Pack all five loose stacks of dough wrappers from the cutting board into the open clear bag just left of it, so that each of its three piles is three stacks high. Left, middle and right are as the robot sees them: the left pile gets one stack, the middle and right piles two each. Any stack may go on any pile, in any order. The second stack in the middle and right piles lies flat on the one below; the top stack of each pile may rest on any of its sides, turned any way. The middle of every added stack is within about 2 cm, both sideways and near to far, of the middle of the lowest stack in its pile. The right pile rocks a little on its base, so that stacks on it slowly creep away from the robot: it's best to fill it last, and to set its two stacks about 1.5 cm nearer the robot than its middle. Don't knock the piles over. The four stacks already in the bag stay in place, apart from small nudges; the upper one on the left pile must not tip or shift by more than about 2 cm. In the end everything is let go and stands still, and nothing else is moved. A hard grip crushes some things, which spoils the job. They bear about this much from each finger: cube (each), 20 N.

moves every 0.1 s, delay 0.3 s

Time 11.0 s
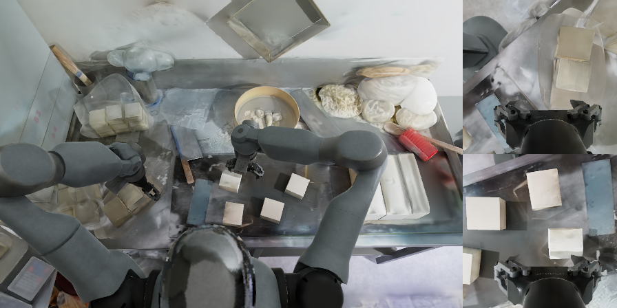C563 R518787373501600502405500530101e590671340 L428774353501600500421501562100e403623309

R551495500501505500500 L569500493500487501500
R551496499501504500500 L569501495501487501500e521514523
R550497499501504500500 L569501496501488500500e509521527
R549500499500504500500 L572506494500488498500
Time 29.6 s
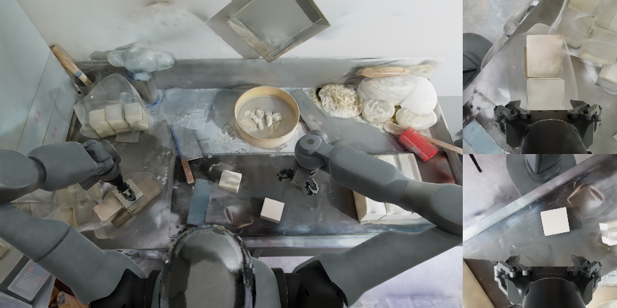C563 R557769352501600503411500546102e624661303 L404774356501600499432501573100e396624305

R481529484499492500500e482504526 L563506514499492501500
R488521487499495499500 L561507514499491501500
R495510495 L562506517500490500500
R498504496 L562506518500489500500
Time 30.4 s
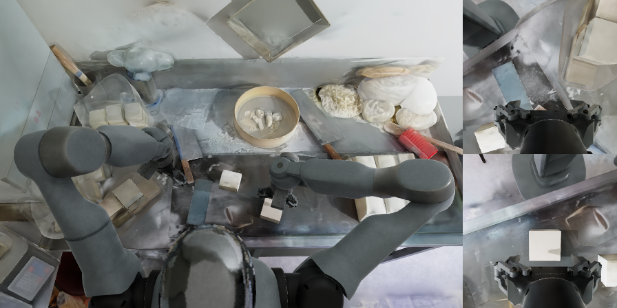C563 R545785344501600502405501531102e615662317 L450771365502600499414502552100e426621319

L565510520500491500500
L564513521501492500500e522532528
L557517520501492499500e501542532
L555518516500493498500
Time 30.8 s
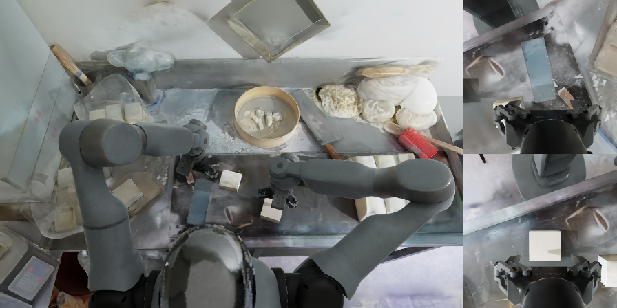C563 R545785343501600502405501531102e615662317 L479775370501600499407501536100e439630329

L539514513501496499500
L528509510e497529516
L513504506e494517509
L507501503
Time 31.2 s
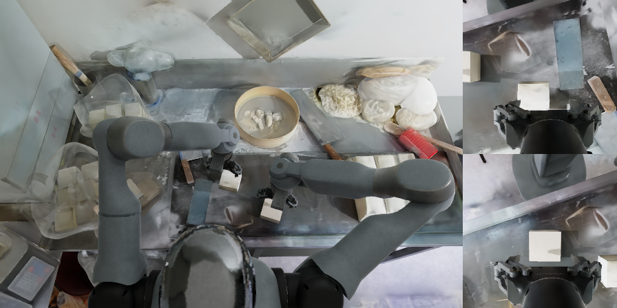C563 R545785343501600502405501531102e615662317 L498782375500600500404500527100e444643339

L502499502
L501499501
hold
hold
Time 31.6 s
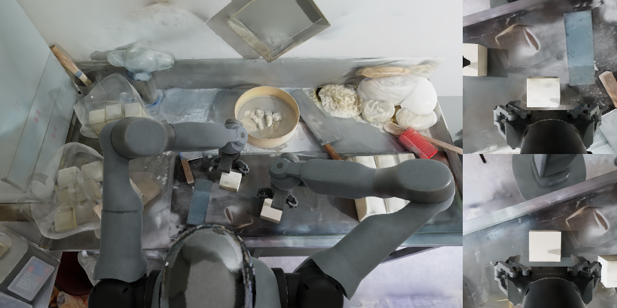C563 R545785343501600502405501531102e615662317 L501783376501600500404501527100e444648342

R499510498 L501510499
R498521496 L500520497
R500530494 L499530494e485534514
R501534497 L499533496e481542516
R501530499 L502530496
R501524499 L503522499
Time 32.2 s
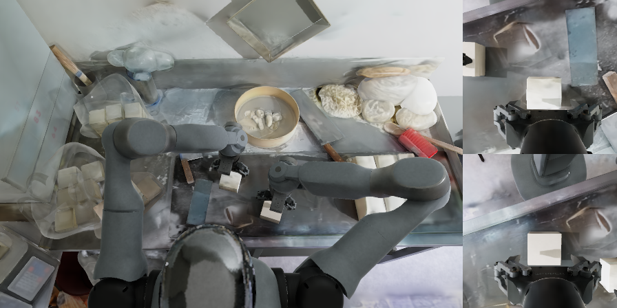C563 R544792342501600503405500530102e614665320 L501790376500600501404500527100e443653344

R501513501500501500494 L502512501500500499494e487524506
R501507501500501500494 L500507500500500500494e481525505
R501502502500500500488 L501503500499500499488
R501501502500500500488 L503500500500500499488
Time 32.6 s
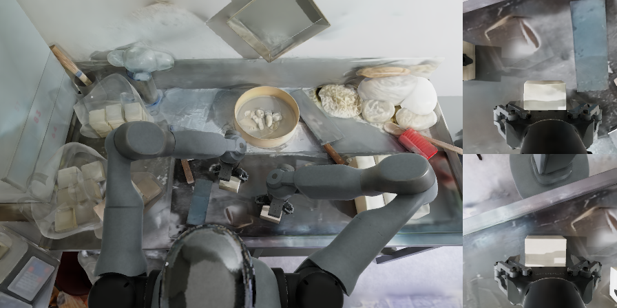C563 R544801341501600502405500531100e612670324 L501799375500600501404500528099e439664348

R501500502500500500488 L501500501500500500488
R501500502500500500488 L501500500500500500488
R501500502500500500488 L501500499500500500488
R501500502500500500488 L500500499500500500488
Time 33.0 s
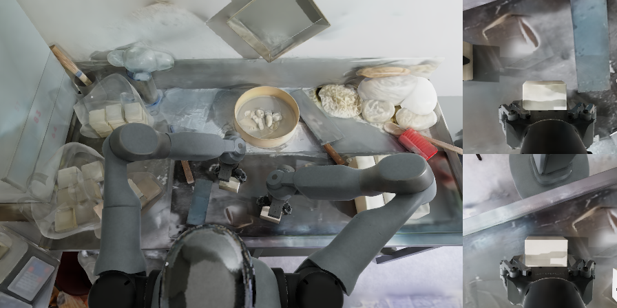C563 R544802342501600502405500531085e612670324 L501800375501600500404501527085e435669349

R501500501500501500488 L499500499500500500488
R501500501500501500494 L499501499500500500494
R501500501500500500494 L499501500500500500494
R500500501500500500494 L499500500500500500494
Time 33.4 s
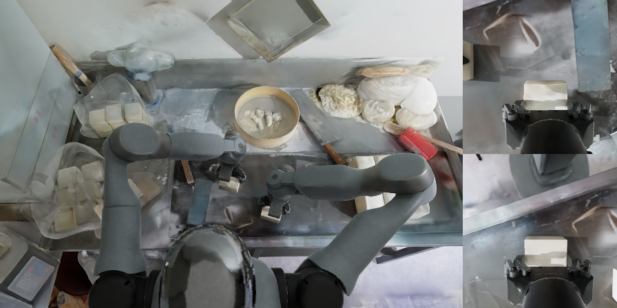C563 R544802342501600502405500531078e612670324 L502800375501600500404501527080e436669349

R500500501500500500504 L499500500500500500504
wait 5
R500495500 L500491500
R500491500 L499482500
R497480500 L488466502e473491494
R494473499 L478457503e459488490
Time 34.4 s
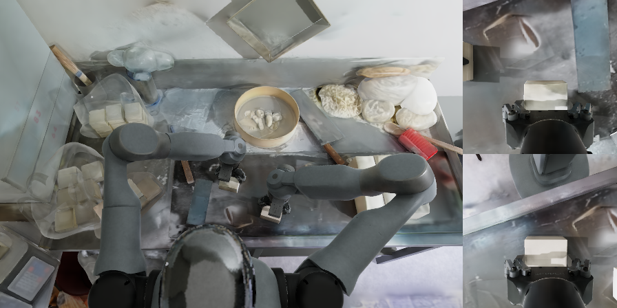C563 R544802342501600502405500531078e612670323 L501799374501600500404501527080e433668348

R482468502501502501500 L460466504500502499500
R473467502501504500500 L450477503500504499500
R461476503501503500500 L439490502500505500500
R456486504501504501500 L440496502500507500500
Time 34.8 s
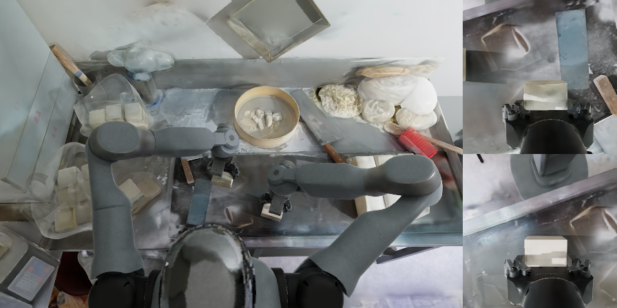C563 R543793342501600501406501534078e611666323 L491786376501600500404501528080e421664345

R454497504500505501500 L441498501499511499500
R454503503500505500500 L440498502499513499500
R454507503500505500500 L440498503500515499500
R454509503500505501500 L437497503501517501500
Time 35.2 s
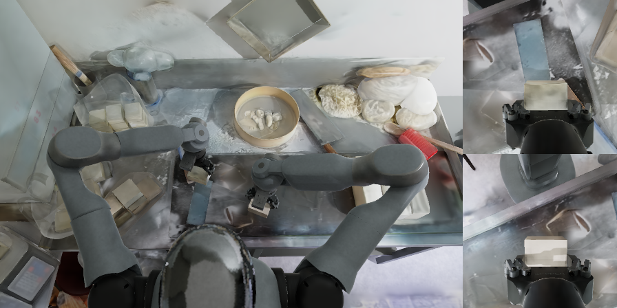C563 R527787344501600502409501541078e601664331 L465784378501600500408501539080e404658337

R457512503500504501500 L434500494500518502500e493471478
R460514502500503500500 L437504486499519501500e477488475
R467513501 L450507479499516500500
R473511501500501501500e479518510 L460509475500513499500
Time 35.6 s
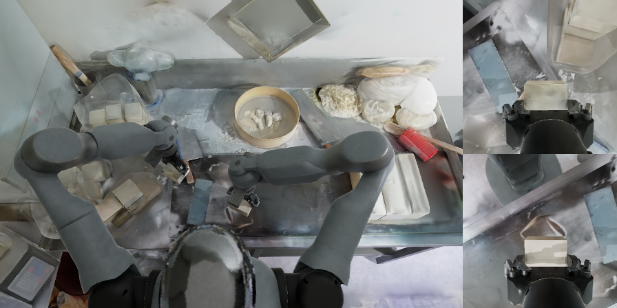C563 R510791347502600502412500548078e587669341 L439784380501600500421500561080e397648328

R482508501e488515506 L476507478500507499500e497487487
R487506500 L486504483e510482496
R492502500 L495499494
R496500499
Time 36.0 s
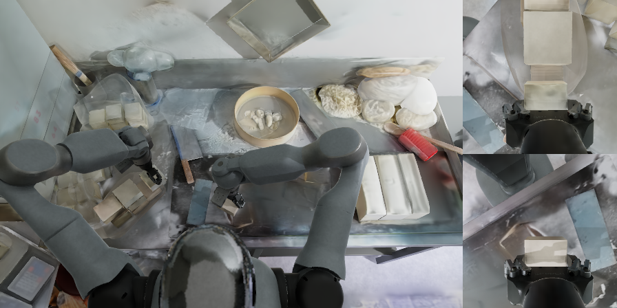C563 R500796348501600502413500550078e578674346 L421788372501600499433501574080e389646321

R498499499 L503498503
R498499499 L503498503
R498499499 L502498503
R498499499 L501499502
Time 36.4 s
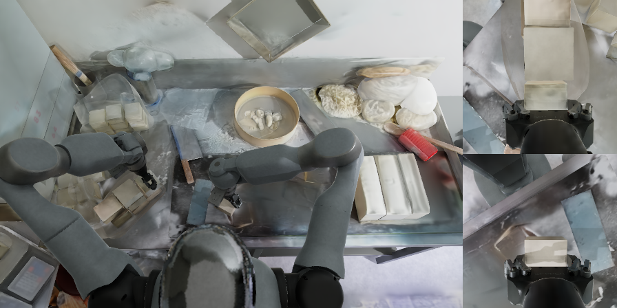C563 R498796348502600502413500550078e576676347 L419789370500600499433501574080e391642320

R499499499
hold
hold
hold
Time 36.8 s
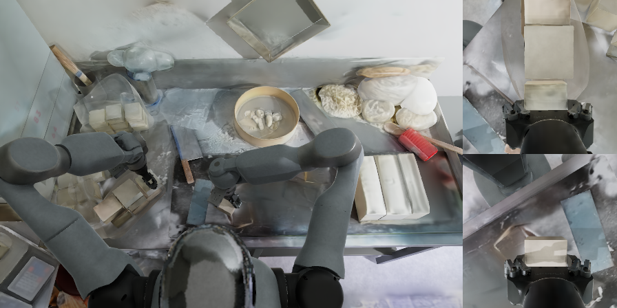C563 R498796348501600502413500550078e576676347 L420788370501600499433501575080e391642320

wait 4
R500504500 L499504499
R499508500 L498509498
R499512499 L496512496e515496510
R500513500 L495512495e519494511
R501510501 L493508495
R501506501 L495507495
R500504502500501500524 L497504497500500500521e511496505
